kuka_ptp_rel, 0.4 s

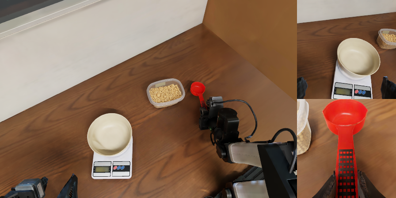R joints -27 87 14 42 -3 2, 309 -398 65, 78 -34 -52, -42 -91 -4, 20. L joints -2 56 47 -21 32 2, 310 154 273, 72 -55 -43, -50 -84 23, 79. Camera 146 -7 792, 40 -27 -88, -55 -84 0

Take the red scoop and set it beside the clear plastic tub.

R: PTP_REL {A1 -0.05, A2 17.69, A3 -1.08, A4 18.52, A5 0.52, A6 0.14}
R: GRIP(0.0)
L: PTP_REL {A1 7.79, A2 2.08, A3 -2.60, A4 6.10, A5 14.37, A6 11.90}
L: GRIP(85.6)
